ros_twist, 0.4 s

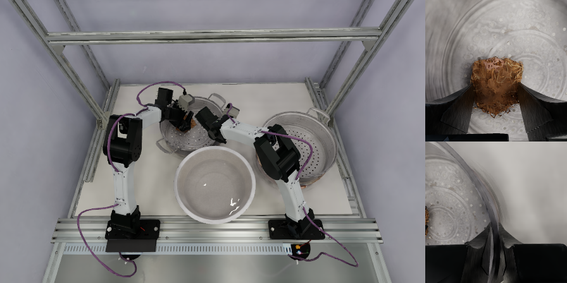R 400 -32 54, 61 -21 -76, -47 -87 -13, 9. L 490 140 26, 42 -53 -74, -73 -68 7, 65. Camera -165 -16 953, 51 2 -86, 1 -100 -2

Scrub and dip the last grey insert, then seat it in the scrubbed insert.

right_twist: {linear: {x: -0.004, y: -0.006, z: 0.000}, angular: {x: -0.04, y: 0.03, z: 0.00}}
right_gripper: {position: 0.000}
left_twist: {linear: {x: 0.035, y: -0.114, z: 0.005}, angular: {x: -0.02, y: -0.04, z: 0.09}}
left_gripper: {position: 0.024}
